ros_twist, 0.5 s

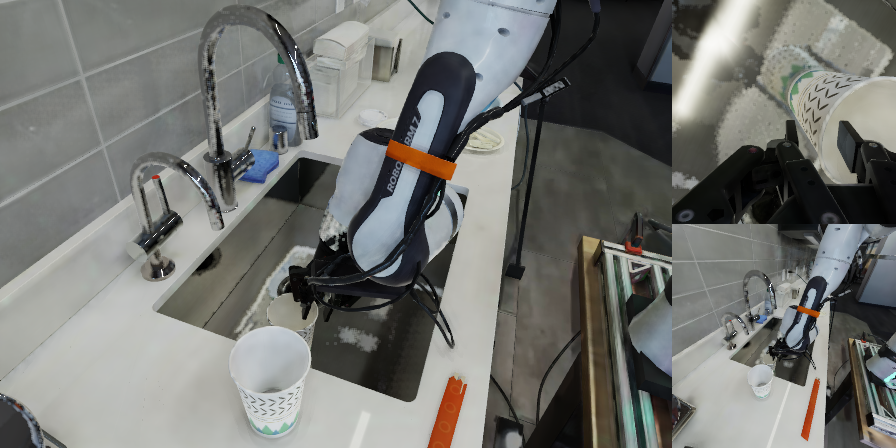R 526 85 -64, 21 12 -97, 84 48 25, 35. Camera 321 558 526, 28 -74 -61, -92 -39 5

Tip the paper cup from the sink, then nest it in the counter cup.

twist: {linear: {x: -0.001, y: 0.002, z: 0.001}, angular: {x: -0.01, y: 0.00, z: 0.00}}
gripper: {position: 0.003}
